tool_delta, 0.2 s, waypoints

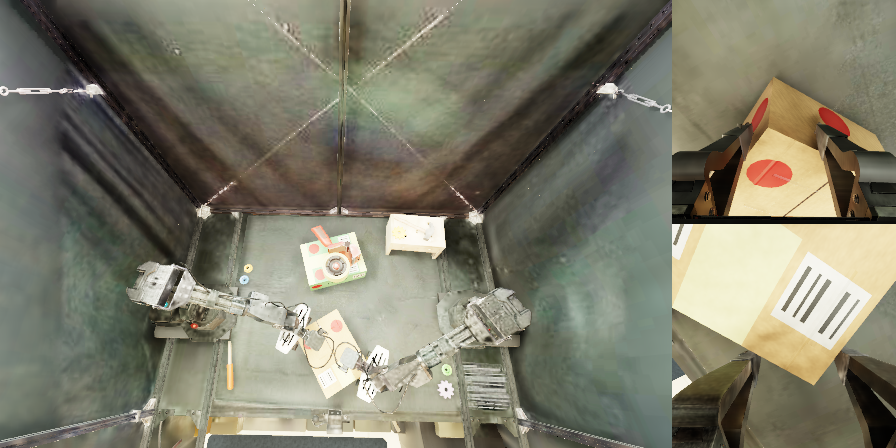R 99 1058 -5, -21 97 9, 45 1 90, 55. L -112 1059 107, 20 97 -10, 46 0 89, 54. Camera 1137, 1 90 44, 100 -1 0

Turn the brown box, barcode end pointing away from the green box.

R507479500494502519500 L492528499505498517499
